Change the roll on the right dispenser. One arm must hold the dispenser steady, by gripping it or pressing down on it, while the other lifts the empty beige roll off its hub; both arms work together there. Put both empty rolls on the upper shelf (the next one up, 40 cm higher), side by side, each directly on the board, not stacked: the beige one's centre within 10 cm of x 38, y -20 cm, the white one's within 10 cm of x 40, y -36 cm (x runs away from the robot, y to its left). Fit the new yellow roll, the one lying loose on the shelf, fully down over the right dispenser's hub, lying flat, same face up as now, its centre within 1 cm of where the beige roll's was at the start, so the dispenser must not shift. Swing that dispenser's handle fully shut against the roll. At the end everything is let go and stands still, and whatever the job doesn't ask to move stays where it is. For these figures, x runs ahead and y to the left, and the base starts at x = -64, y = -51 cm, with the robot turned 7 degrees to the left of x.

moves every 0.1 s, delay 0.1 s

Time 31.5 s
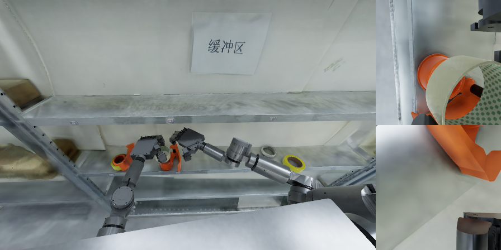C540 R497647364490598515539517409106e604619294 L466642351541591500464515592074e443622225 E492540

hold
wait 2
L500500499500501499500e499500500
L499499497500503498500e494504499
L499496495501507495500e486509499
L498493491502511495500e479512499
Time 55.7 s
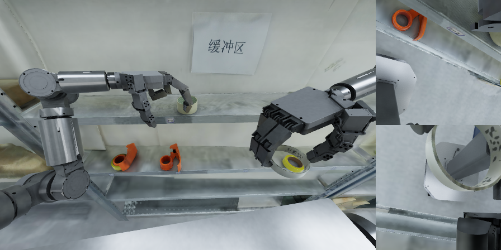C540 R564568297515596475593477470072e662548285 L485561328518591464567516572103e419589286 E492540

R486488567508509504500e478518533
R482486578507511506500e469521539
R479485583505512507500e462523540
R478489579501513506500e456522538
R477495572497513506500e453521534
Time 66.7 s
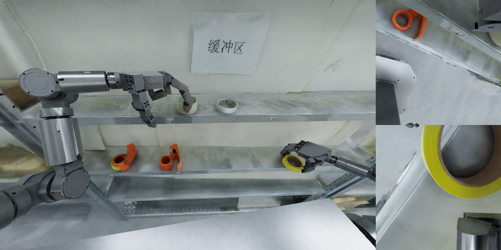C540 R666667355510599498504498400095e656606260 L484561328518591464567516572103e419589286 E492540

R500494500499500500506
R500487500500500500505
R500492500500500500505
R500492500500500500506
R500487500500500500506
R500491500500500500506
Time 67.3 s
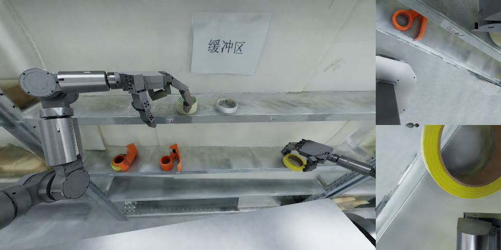C540 R666663355510599497504496400095e657605258 L484561328518591464567516572103e419589286 E492540

R501491501500500500505
R500487500500500500505
R500491500501500499506
R500492500500500500506
R500488500500500500506
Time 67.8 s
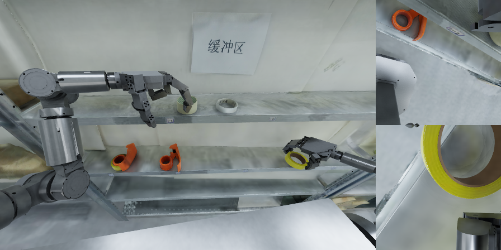C540 R666658355510599497504496400095e658604256 L484561328518591464567516572103e419589286 E492540

R501492500500500500505
R500498500500500500505
R500499500500500500506
R500499500500500500506
R500499500500500500506
R500499501500500500505
R489501502500497500505e499501501
R460505503501489501506e496505503
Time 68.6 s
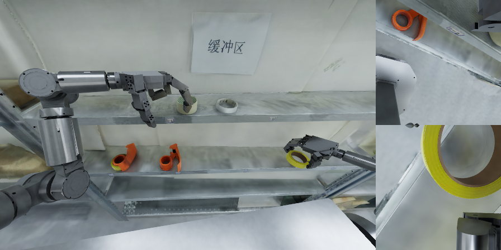C540 R665655355510599497504496400095e658603255 L484561328518591464567516572103e419589286 E492540

R424508503503479502506e492510506
R393508499504472503505e489514509
R372501490506467505506e486516512
R365490479509464507506e484517514
R371481469510465509505e483516515
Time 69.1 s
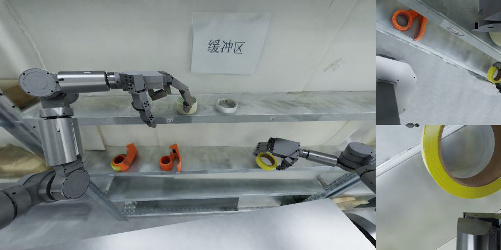C540 R613657353503600509551506414095e654609260 L484561328518591464567516572103e419589286 E492540

R390475463509470510505e484513514
R417474465508477509506e487510510
R452482477506486506506e492506506
R483493492502495502506e497502503
R497499499500499500505
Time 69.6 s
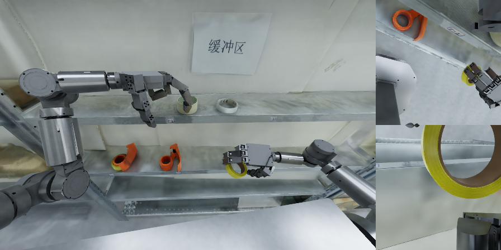C540 R568647338482596520579526445095e647615265 L484561328518591464567516572103e419589286 E492540

R500500500500500500505
R500499500500500500506
R500499500500500500506
R496499502500500501506e499500501
R485498505500501502505e495502506
R470496510499502504505e490504511
R456494513498502506506e485506518
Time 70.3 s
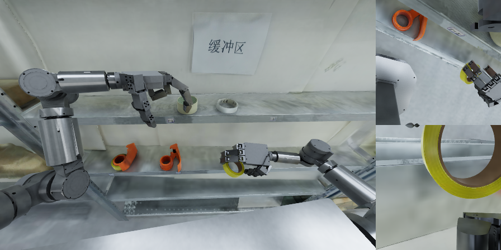C540 R564646339481596520578527444095e645616268 L484561328518591464567516572103e419589286 E492540

R445491514498501507506e480506524
R436488513498501506506e476504528
R430485510499501506506e474502530
R427483506500500505505e471500532
R427483499499498503505e468497532
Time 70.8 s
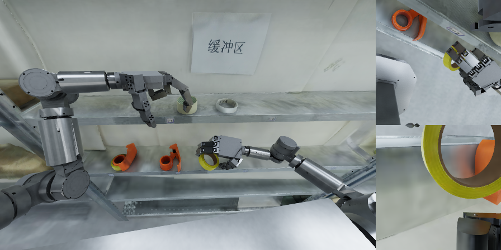C540 R531641346471594518574534442095e633618281 L484561328518591464567516572103e419589286 E492540

R431483494500498501506e469494530
R438484490502498500506e471492527
R446486489502498500506e473491524
R457488489502499499506e477491519
R469491489502499499505e483492514
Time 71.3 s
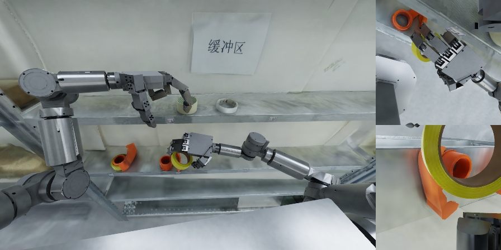C540 R497633342469593519575536445095e618615296 L484561328518591464567516572103e419589286 E492540

R483495495502499499505e490495508
R494498498500499500506e496498503
R499499500500500500506
R500499499500500500506
R500499500500500500505
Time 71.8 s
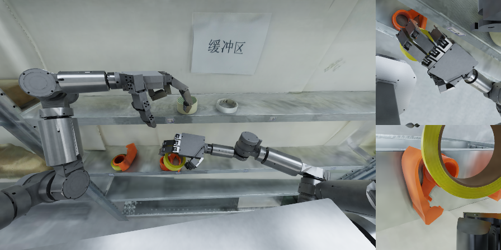C540 R490632340470593520576536447095e614613300 L484561328518591464567516572103e419589286 E492540

R500500500500500500505
R500500501500500500506
R498499503500502500506e498500500
R491496511500506502506e491503499
R483495521499511503506e481505499
R478496528497516502506e473506499
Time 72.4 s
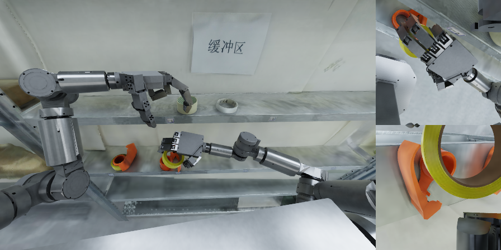C540 R488631344470592523572538442095e611613299 L484561328518591464567516572103e419589286 E492540

R477500531496519500506e467506497
R478504529496521498506e462505496
R481510524496520495505e460504494
R483518512490517493505e459502493
R486521503489515490506e461499493
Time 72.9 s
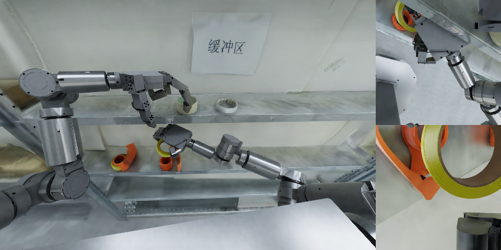C540 R477634359484595526548530418095e593616298 L484561328518591464567516572103e419589286 E492540

R489521495490512488506e464497493
R492519490492508489506e470497493
R494514489493505491506e478497494
R497508492495503495505e487497497
R498502496498501499506e496499499
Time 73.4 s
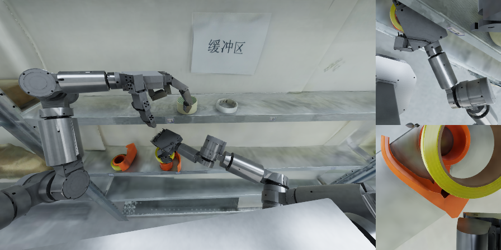C540 R473644356506599512536509407095e577615294 L484561328518591464567516572103e419589286 E492540

R499500499500500500506
R499499500500500500506
R500499500500500500505
R500500500500500500506
R500500500500500500506
R499505501498500499506
R499511502496500497506
R499512502495500497506
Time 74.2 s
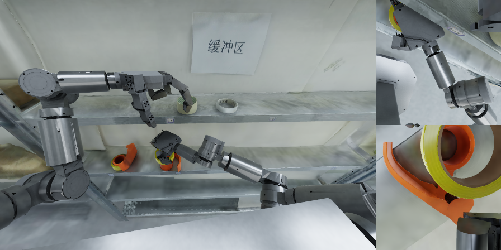C540 R473646356508599509536505407095e576614295 L484561328518591464567516572103e419589286 E492540

R499512502494500498506
R500512502495500498505
R500510501497500498505
R499509500499500499506
R499508500500500500506
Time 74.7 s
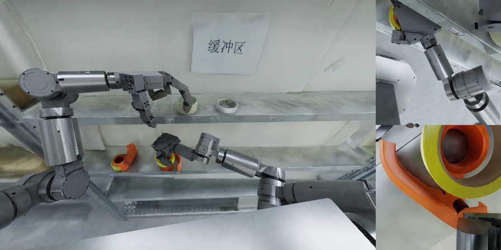C540 R473652357512599501536497407095e574610298 L484561328518591464567516572103e419589286 E492540

R500509500500500500506
R500509500500500500506
R500506500500500500506
R500505500500500500505
R500506500500500500506
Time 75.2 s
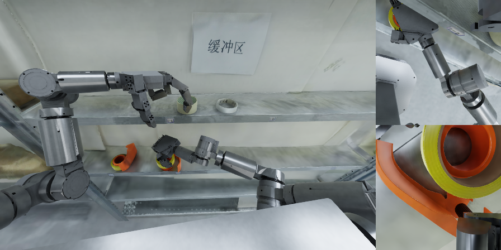C540 R473657357512599501536496407095e573611296 L484561328518591464567516572103e419589286 E492540

R500506500500500500506
R500506500500500500506
R500503500500500500505
R500503500500500500505
R500504500500500500506
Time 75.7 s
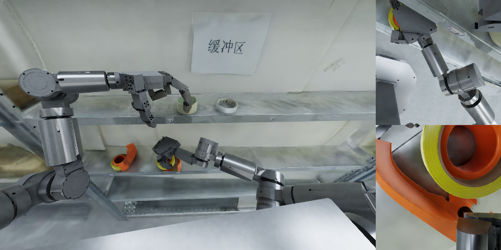C540 R473659357512599501536496407095e572612295 L484561328518591464567516572103e419589286 E492540

R500504500500500500506
R499503500500500501506
R500503499500500500506
R500503500500500500506
R500503500500500500505
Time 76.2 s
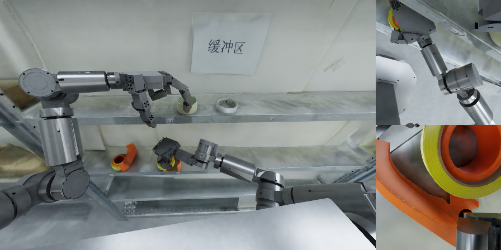C540 R472661357512599501536497407095e572613294 L484561328518591464567516572103e419589286 E492540

R500502500500500500505
R500501500500500500506
R500501500500500500506
R500502500500500500506
R500502500500500500506
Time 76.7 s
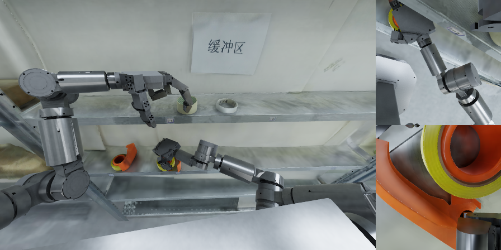C540 R473663357512599501536497407095e572613294 L484561328518591464567516572103e419589286 E492540

R500502500500500500506
R500502500500500500505
R500502500500500500505
R500502500500500500506
R500502500500500500506
